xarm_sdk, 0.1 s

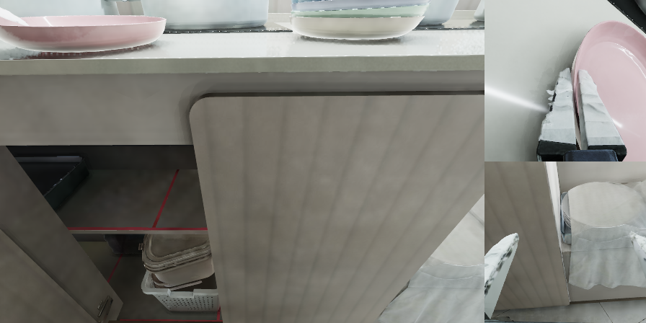R 124 -343 171, 100 -4 -9, -5 -99 -12, 99. L 405 329 445, 92 -6 -39, 17 -83 53, 5. Camera 81 40 461, 82 1 -57, 0 -100 -1
right.set_servo_cartesian([124.3, -342.9, 170.6, -125.2, -81.3, -57.6])
right.set_gripper_position(850)
left.set_servo_cartesian([404.7, 329.0, 444.9, 126.4, -48.6, 57.1])
left.set_gripper_position(43)

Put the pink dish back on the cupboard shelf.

left.set_servo_cartesian([397.4, 329.9, 461.0, 123.6, -49.8, 59.3])
left.set_gripper_position(0)
